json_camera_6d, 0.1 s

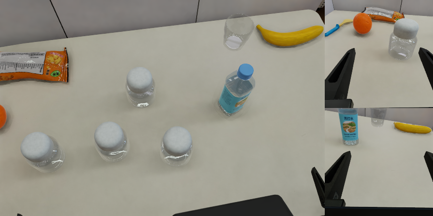R 346 114 547, -29 -86 41, 95 -30 4, 98. L -296 213 500, -21 -87 45, 97 -22 3, 85. Camera 664, 0 -45 -89
{"right": {"position": [0.346, 0.114, 0.547], "rotation": [-0.091, -0.403, -0.911, 0.952, -0.302, 0.038], "gripper": 0.098}, "left": {"position": [-0.296, 0.213, 0.500], "rotation": [-0.072, -0.444, -0.893, 0.974, -0.224, 0.033], "gripper": 0.085}}

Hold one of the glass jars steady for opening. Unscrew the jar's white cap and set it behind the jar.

{"right": {"position": [0.300, 0.099, 0.546], "rotation": [-0.135, -0.470, -0.872, 0.849, -0.508, 0.143], "gripper": 0.098}, "left": {"position": [-0.288, 0.199, 0.501], "rotation": [-0.009, -0.578, -0.816, 0.989, -0.127, 0.079], "gripper": 0.084}}
